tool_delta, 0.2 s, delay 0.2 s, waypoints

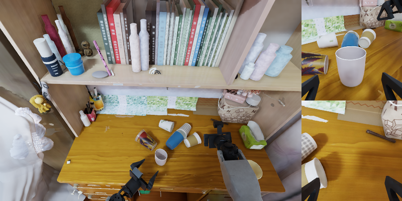R 357 738 439, 10 61 78, 99 -15 -1, 89. L -1 772 277, 66 8 75, 75 0 -66, 88. Base. Camera 872, 0 72 69, 100 0 0

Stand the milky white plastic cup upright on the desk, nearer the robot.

done
